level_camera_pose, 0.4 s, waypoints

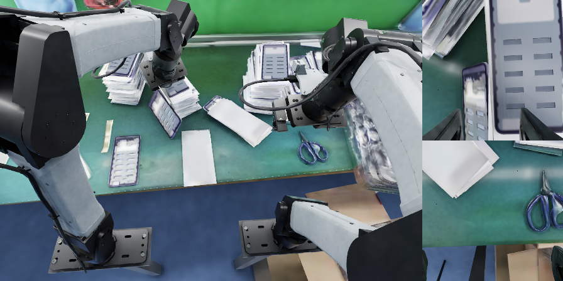R 214 398 317, -3 96 29, 99 0 12, 98. L -122 429 486, -24 86 45, 85 -4 52, 46. Camera 562, 3 83 56, 100 -4 0
R553599329497596529599500512098 L469607371476586545585496552046

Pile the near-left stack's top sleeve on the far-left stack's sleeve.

L467610377473584547584497554046
